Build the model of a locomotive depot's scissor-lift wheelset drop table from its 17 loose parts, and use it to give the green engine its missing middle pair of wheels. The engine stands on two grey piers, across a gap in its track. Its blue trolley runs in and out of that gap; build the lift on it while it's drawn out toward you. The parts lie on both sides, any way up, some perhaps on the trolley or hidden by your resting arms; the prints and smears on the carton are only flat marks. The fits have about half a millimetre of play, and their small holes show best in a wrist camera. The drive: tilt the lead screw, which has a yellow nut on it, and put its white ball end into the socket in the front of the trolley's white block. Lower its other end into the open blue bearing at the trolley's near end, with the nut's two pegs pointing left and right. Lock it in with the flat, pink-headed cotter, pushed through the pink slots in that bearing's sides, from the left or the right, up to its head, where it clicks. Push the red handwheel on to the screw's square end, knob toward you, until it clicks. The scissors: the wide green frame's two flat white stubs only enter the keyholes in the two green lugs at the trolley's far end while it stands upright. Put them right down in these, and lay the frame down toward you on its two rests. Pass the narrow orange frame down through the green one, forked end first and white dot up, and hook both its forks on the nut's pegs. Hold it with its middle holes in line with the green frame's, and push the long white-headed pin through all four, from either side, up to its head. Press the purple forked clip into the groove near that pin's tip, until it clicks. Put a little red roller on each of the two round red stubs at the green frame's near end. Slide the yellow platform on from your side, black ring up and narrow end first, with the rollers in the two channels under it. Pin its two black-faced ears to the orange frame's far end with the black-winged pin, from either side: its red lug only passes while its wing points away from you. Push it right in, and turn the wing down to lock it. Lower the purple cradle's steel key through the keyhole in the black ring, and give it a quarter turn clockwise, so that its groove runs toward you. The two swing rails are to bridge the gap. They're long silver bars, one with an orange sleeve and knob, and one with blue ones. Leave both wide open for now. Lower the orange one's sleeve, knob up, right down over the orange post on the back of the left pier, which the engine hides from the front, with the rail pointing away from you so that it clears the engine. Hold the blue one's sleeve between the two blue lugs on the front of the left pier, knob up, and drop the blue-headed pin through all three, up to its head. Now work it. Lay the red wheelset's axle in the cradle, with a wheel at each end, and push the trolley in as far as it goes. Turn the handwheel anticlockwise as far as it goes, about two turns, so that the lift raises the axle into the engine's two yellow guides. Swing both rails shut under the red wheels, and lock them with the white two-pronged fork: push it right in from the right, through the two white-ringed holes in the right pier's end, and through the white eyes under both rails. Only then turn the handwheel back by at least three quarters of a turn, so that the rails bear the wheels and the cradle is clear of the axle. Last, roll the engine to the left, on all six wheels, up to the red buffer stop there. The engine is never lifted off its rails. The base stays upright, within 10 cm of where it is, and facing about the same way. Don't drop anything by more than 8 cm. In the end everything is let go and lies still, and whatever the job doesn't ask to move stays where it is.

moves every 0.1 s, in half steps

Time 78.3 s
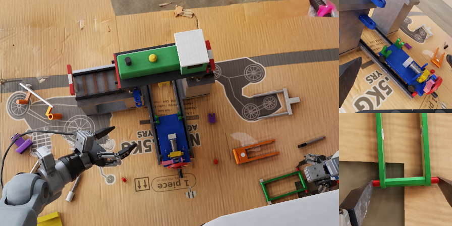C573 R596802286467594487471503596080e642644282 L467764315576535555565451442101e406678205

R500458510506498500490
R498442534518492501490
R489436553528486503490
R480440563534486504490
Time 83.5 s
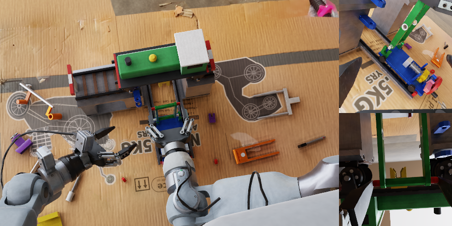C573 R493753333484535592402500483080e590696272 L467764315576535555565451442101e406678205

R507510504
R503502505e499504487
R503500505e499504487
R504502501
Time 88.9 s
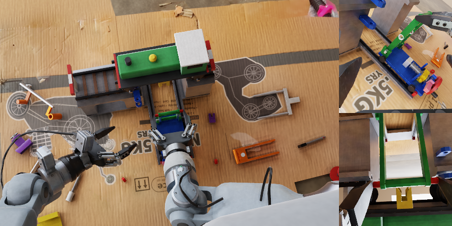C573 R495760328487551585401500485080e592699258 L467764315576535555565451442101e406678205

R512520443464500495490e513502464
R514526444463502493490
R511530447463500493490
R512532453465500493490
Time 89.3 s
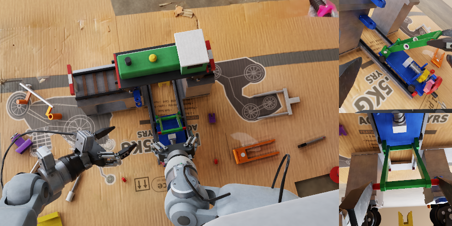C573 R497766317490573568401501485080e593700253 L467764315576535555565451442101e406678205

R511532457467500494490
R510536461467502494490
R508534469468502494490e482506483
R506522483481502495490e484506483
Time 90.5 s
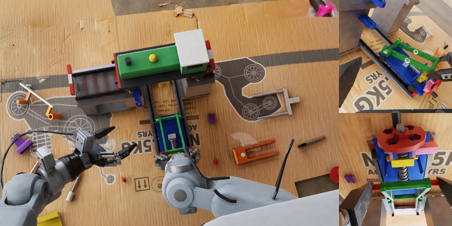C573 R500780305495590543401502485080e590701250 L467764315576535555565451442101e406678205

R503516497
R502510499
R502504500
hold
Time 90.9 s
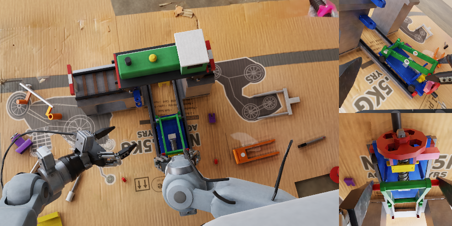C573 R500782305495590543401502485080e590701250 L467764315576535555565451442101e406678205

hold
hold
R501504502
R502508500
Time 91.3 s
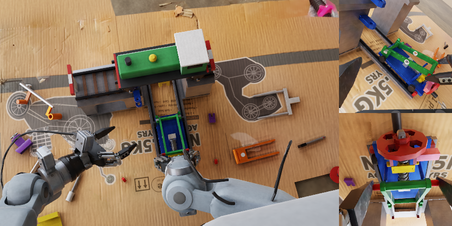C573 R500782305495590543401502485080e589701250 L467764315576535555565451442101e406678205

R502512500
R502512500
R502510500
R500500500
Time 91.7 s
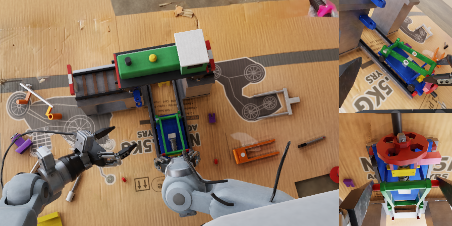C573 R500783305495590544401502485080e589701250 L467764315576535555565451442101e406678205

R500500500
R500498500
hold
R500500500500500500514
R500500500500500500510
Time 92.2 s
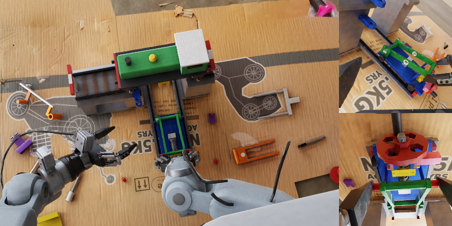C573 R500783305495590544401502485084e589701250 L467764315576535555565451442101e406678205

R500500500500500500508
hold
hold
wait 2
R501488494
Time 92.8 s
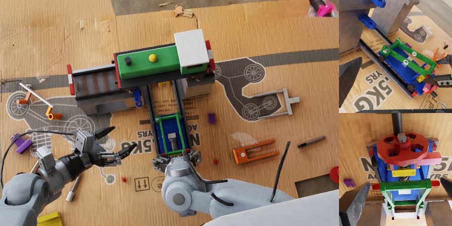C573 R500783305496590544401503485088e589701249 L467764315576535555565451442101e406678205

R501476488
R500456477
R503446472
R499464479
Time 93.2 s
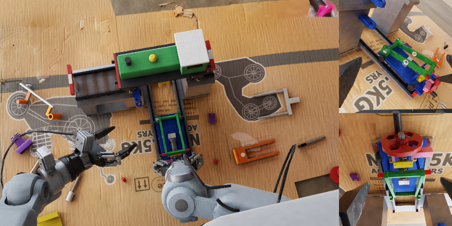C573 R500775301496590544401503485088e590701247 L467764315576535555565451442101e406678205

R498488491
hold
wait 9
R498500500e501500502
R491500496497498503500e502500507
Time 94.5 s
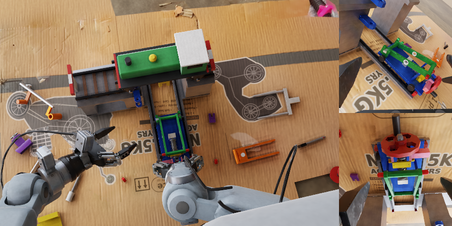C573 R500774300495590543401502484088e591701247 L467764315576535555565451442101e406678205

R480500491496498507500e503498513
R468500486493496511500e503498521
R458500479490494514500e503496528
R452498476490494516500e504496534
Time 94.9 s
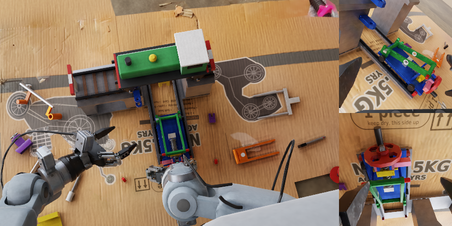C573 R493775295486592537402493481088e592700252 L467764315576535555565451442101e406678205

R448496468487494517500e504494540
R446494462483494520500e505492547
R446490460483494520500e508490551
R447488456481494520500e507486555
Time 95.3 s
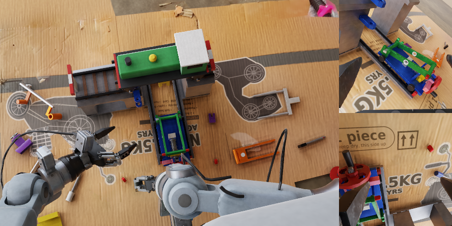C573 R482774286472593523405476480088e593698261 L467764315576535555565451442101e406678205

R450486446478494521500e506484559
R458484446477496519500e509480562
R467484444475496516500e509476564
R470482445473498516500e508472566
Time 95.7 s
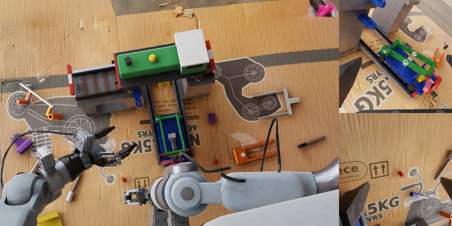C573 R474771272459591503410460484088e595694273 L467764315576535555565451442101e406678205

R482482448474502514500e512468567
R493480455472504512500e512464567
R502482459471506509500e512460567
R509484471474512506500e512456567
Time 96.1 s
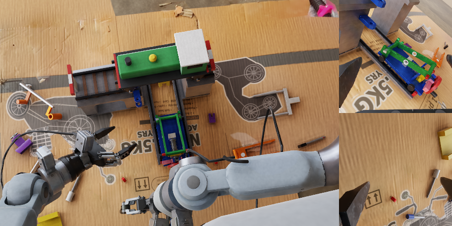C573 R472767261451586485413450499088e597687286 L467764315576535555565451442101e406678205

R518486478475514502500e511452565
R526488486474516498500e511450563
R535492501477522494500e514446559
R540498514479526493500e514442557
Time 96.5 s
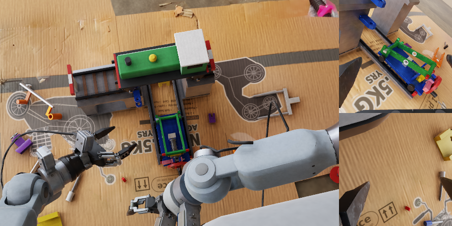C573 R478765258449583476414454522088e600677297 L467764315576535555565451442101e406678205

R546502522480528489500e515440553
R552506538483530485500e514438549
R558508548487532484500e515438545
R564514555490534481500e517436539
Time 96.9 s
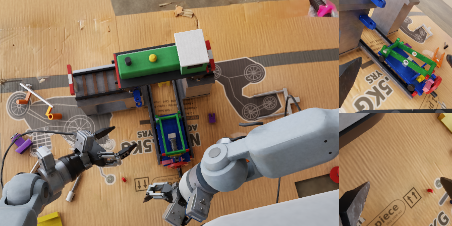C573 R488766264452584476419467548088e603664307 L467764315576535555565451442101e406678205

R571516561493536480500e516436535
R576516568495538478500e516436533
R583518570498538477500e518436527
R589516572500536475500e517438523
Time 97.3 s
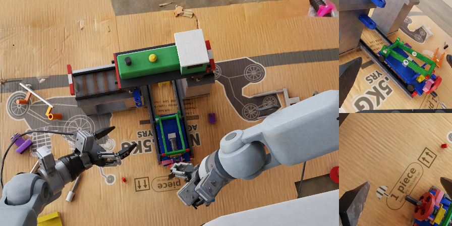C573 R504769277460590484432482571088e607652313 L467764315576535555565451442101e406678205

R594516571502536476500e518440519
R594512569504534476500e516442517
R599510564502532474500e516446512
R596506561504532476500e516448510
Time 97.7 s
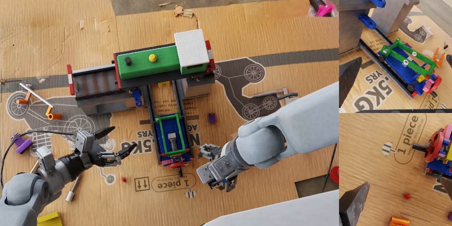C573 R523772290474596493450493586088e610641316 L467764315576535555565451442101e406678205

R595502557506530477500e515452508
R593500548504526476500e513456505
R584496542505524481500e512460503
R577496538504520483500e512466501
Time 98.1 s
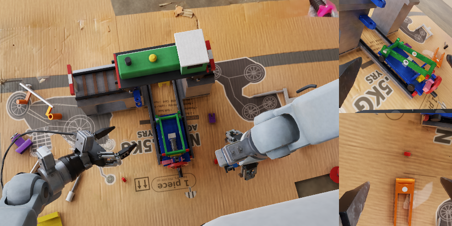C573 R541772298487599499467497594088e613633316 L467764315576535555565451442101e406678205

R571494528504518483500e510472500
R558494525503516486500e508476500
R545494518503512488500e506480500
R535496515502508490500e504486501
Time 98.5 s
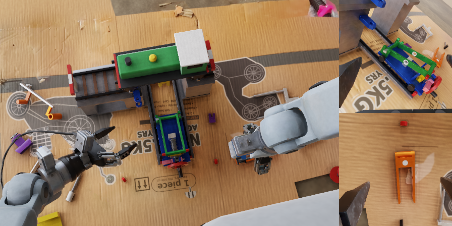C573 R552771302497600501477498597088e614629316 L467764315576535555565451442101e406678205

R518496509e502490500
R509498506e502496499
R505500503
R503500503
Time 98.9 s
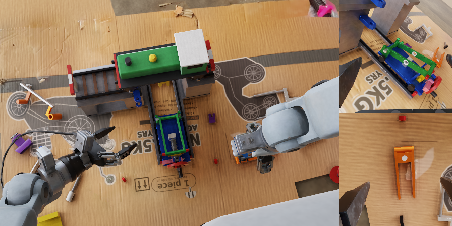C573 R553771303498600501477498597088e615628316 L467764315576535555565451442101e406678205

hold
hold
R501514502500500500480
R501526502500500500480
R501522502500500500485e466498520
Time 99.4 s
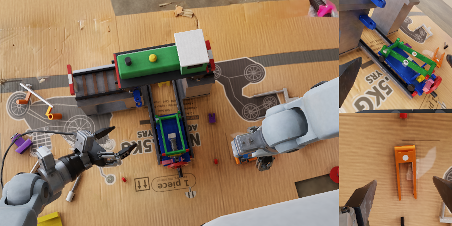C573 R554773302498600501478499597071e613629317 L467764315576535555565451442101e406678205

R499520504e456492526
R502520507
R505522505
R501518502e460498519
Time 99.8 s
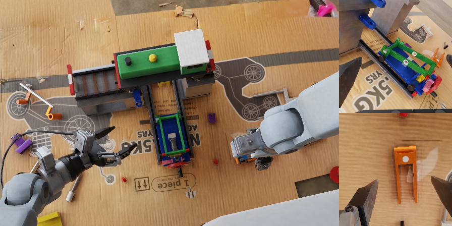C573 R554777302498600501478499597068e608629320 L467764315576535555565451442101e406678205

R500512502e452488525
R502510509
R502514507
R499516504e461500515
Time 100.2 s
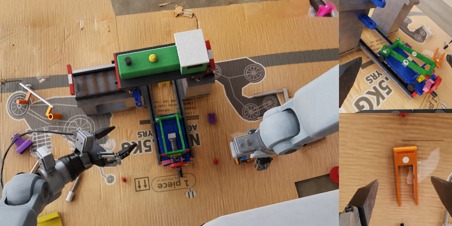C573 R554779303498600501478499597068e602628323 L467764315576535555565451442101e406678205

R500512502e454492519
R502504507
R502502507
R497500503
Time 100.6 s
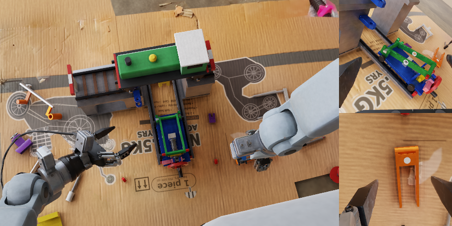C573 R554780303498600501477498597068e597628325 L467764315576535555565451442101e406678205

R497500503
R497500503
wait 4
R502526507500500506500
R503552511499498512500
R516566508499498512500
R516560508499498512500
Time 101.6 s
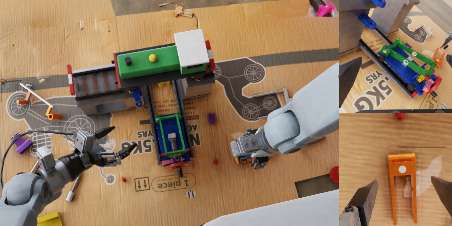C573 R553789305489599501476496597068e597633324 L467764315576535555565451442101e406678205

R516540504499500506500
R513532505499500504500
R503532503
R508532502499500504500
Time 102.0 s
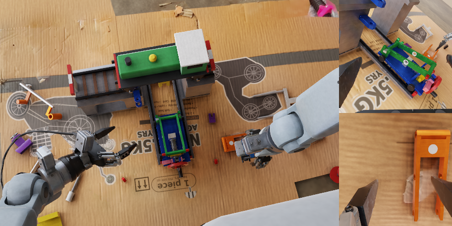C573 R554796306485599501476496597068e597638323 L467764315576535555565451442101e406678205

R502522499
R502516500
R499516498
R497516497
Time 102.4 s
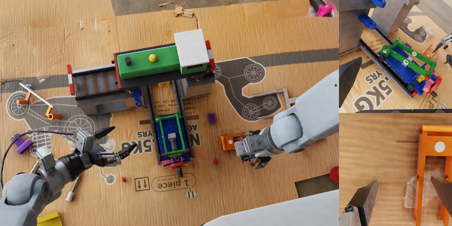C573 R555800307484599500476496597068e597641322 L467764315576535555565451442101e406678205

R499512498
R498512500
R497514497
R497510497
